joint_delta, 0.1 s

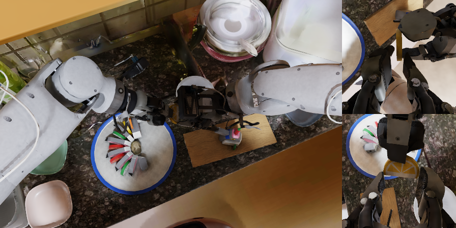R joints 53 -54 -73 -108 -1 -22 -15, 437 -105 176, 26 75 -60, 96 -28 7, 49. L joints -18 -75 24 -64 -69 4 -61, 442 -71 198, -25 -67 -70, -24 -66 71, 12. Camera 238 -5 812, 31 -12 -94, -35 -94 0

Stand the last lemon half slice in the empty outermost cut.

R494500502506498498496458 L503494501500501501506501
